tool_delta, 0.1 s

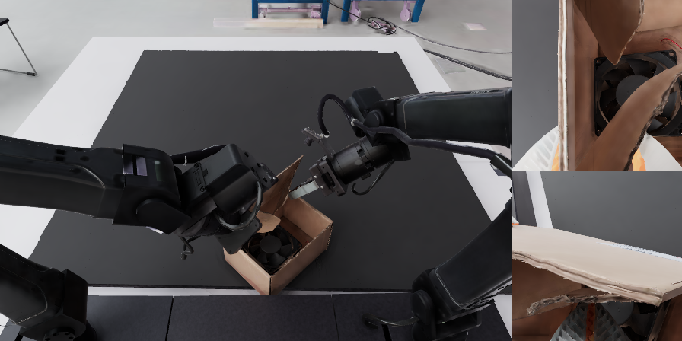R 67 475 433, -80 60 -7, 30 50 81, 0. L -21 470 378, 36 73 58, 63 26 -73, 30. Camera 624, -1 69 72, 100 1 0

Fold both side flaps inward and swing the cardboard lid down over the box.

R483502497504498499500 L499518502509500500524
